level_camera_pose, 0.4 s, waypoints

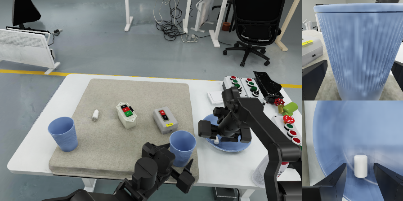R 270 628 471, -7 97 25, 99 10 -8, 37. L 104 566 364, 67 12 73, 73 0 -68, 85. Camera 605, 1 67 74, 100 -2 0
R568657368493597525599510492037 L526641341567512573573500432085

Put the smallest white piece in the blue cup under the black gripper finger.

R567659368493597525599510492036 L526641341567512573573500432086
